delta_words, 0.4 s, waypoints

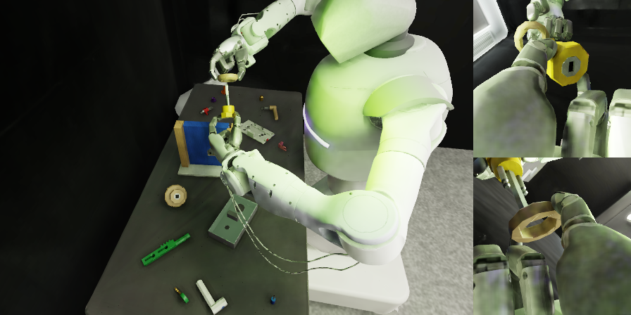R -27 433 763, 5 50 -86, 100 2 7, 57, tips -57 -56 202, -56 -127 201, -29 -73 101, -9 -76 96, 11 -84 87. L -22 519 678, 28 -23 93, -78 51 36, 42, tips -48 71 197, -48 124 197, -23 80 98, -2 81 92, 15 86 84. Camera 826, 0 72 70, 100 0 0

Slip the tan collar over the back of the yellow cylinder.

R left 3 down 25 near 16 tipnear 1 cw 1 tipright 1 close 43t500500500i500501500 L right 0 close 42t500500500i500500500m500500500
